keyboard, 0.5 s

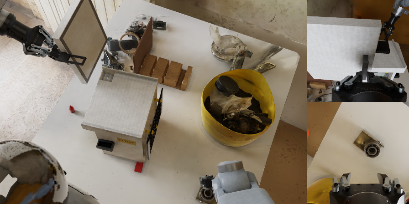R 192 1020 260, 2 94 33, -98 8 -18, 65. L -255 808 556, 78 59 -21, -25 0 -97, 12. Camera 1156, 0 89 46, 100 0 0

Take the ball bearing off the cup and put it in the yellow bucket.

R> a10 f20 s50 e1 j5 L> d32 r35 w25 i1 e1 j1 x12
